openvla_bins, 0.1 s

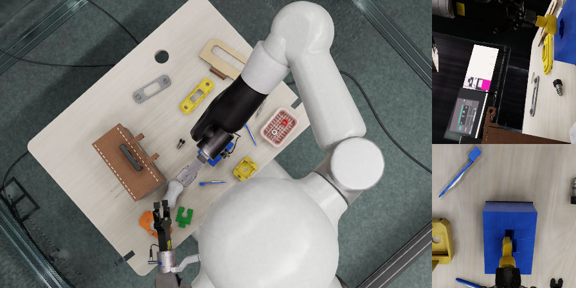R 1 8 1311, 0 6 100, -73 -68 4, 9. L -169 192 1305, -11 -99 5, 24 3 97, 60. Camera 1421, 0 -6 -100

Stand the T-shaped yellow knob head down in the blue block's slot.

127 128 130 128 126 127 0 128 128 128 128 128 128 225
